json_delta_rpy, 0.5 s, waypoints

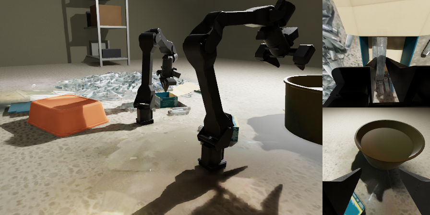R 351 -222 289, 76 1 -65, 2 -100 0, 86. L 254 461 93, 2 20 -98, -20 -96 -21, 17. Camera -483 -732 389, 49 82 -28, 86 -51 0

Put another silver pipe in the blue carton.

{"right": {"position": {"x": 0.0, "y": 0.0, "z": 0.1}}, "left": {"position": {"x": -0.1, "y": 4.3, "z": -9.8}, "rotation": {"roll": 0.2, "pitch": -0.2, "yaw": -0.4}, "grip": 0.13}}
